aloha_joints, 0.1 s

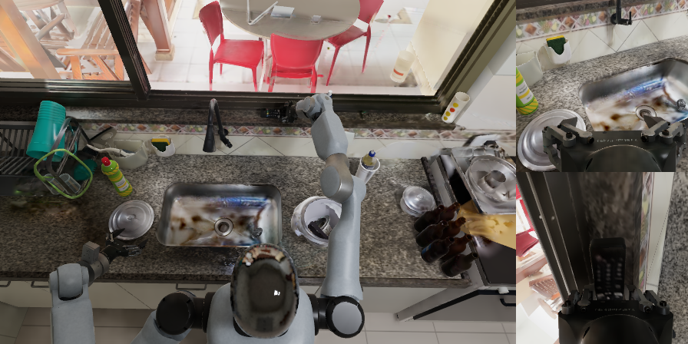R joints -138 -86 61 24 -96 -5 51, 851 -81 453, 54 44 -71, -82 12 -56, 44. L joints 142 -54 -114 -122 -52 35 52, 301 461 373, 76 -30 -58, -38 -92 -3, 102. Camera -157 19 1479, 56 -1 -83, 1 -100 2
[2.478, -0.934, -1.995, -2.135, -0.904, 0.604, 0.910, 1.00, -2.416, -1.505, 1.067, 0.415, -1.670, -0.084, 0.898, 0.43]

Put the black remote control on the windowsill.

[2.478, -0.934, -1.995, -2.135, -0.904, 0.604, 0.910, 1.00, -2.420, -1.505, 1.069, 0.407, -1.670, -0.083, 0.897, 0.00]
